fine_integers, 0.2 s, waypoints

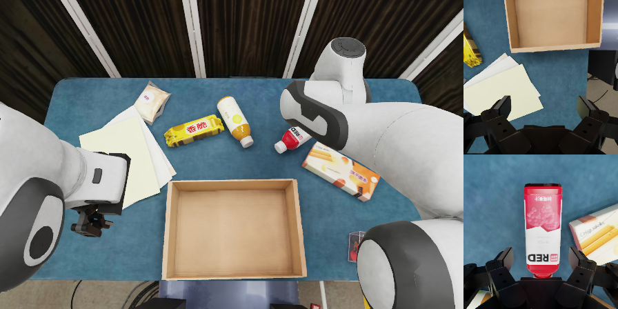R 649 -216 106, 0 0 -100, -79 -62 0, 72. L 337 246 323, 2 -1 -100, -100 -1 -2, 85. Camera 236 5 867, 36 1 -93, 5 -100 1
64937,-21562,10552,-28228,13749,54,7185,33714,24552,32337,-22217,22088,-284,8494

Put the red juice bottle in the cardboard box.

64732,-21789,8053,-28219,13767,39,7200,33713,24552,32337,-22217,22088,-284,8494
